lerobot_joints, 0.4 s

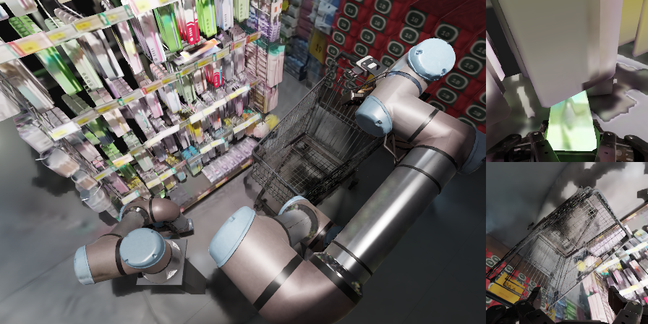R joints 44 -127 111 -95 -70 -41, 372 -365 1230, 49 -2 -87, 2 100 -1, 88. L joints 103 48 36 -230 -85 188, 545 587 200, 77 27 -57, 23 -96 -15, 60. Camera -189 -16 1797, 54 2 -84, 0 -100 -2
{"right_j1.pos": 44.1, "right_j2.pos": -127.2, "right_j3.pos": 111.0, "right_j4.pos": -95.1, "right_j5.pos": -70.4, "right_j6.pos": -40.6, "right_grip.pos": 100, "left_j1.pos": 103.0, "left_j2.pos": 48.4, "left_j3.pos": 35.6, "left_j4.pos": -229.6, "left_j5.pos": -85.0, "left_j6.pos": 187.7, "left_grip.pos": 69}

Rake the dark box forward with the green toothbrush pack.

{"right_j1.pos": 44.1, "right_j2.pos": -127.2, "right_j3.pos": 111.0, "right_j4.pos": -95.1, "right_j5.pos": -70.4, "right_j6.pos": -40.6, "right_grip.pos": 100, "left_j1.pos": 103.7, "left_j2.pos": 48.6, "left_j3.pos": 34.9, "left_j4.pos": -229.6, "left_j5.pos": -87.8, "left_j6.pos": 190.0, "left_grip.pos": 45}
